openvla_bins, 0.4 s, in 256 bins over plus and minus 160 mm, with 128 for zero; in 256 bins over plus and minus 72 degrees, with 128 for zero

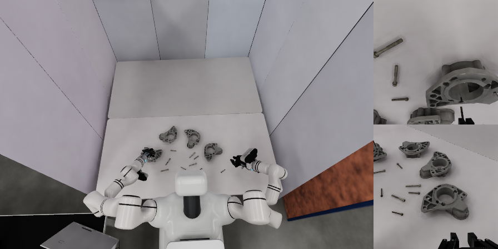R 286 214 1297, -48 -4 88, 72 -59 36, 20. L -234 170 1402, 21 -27 94, -96 -25 14, 5. Camera 1386, -1 -48 -88

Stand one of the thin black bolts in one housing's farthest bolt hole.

128 128 128 128 128 128 80 128 129 129 128 128 128 0
